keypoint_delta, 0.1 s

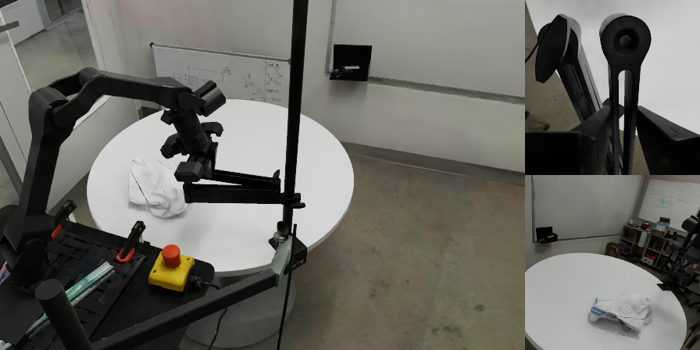R -127 693 828, 25 97 7, 25 -13 96, 15. Camera 937, 1 65 76, 100 -1 0

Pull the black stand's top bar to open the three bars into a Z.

R502499517503499515498503485
